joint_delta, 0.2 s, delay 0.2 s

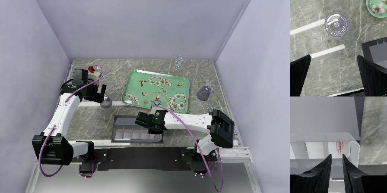R joints 70 88 60 -54 23 70, 126 -60 69, 40 -2 -92, -3 -100 1, 19. L joints -4 71 63 -48 8 12, 290 276 168, 54 -16 -83, -29 -96 -1, 86. Camera -178 6 948, 52 -1 -86, -1 -100 1

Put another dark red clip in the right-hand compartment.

R436523610438490438501
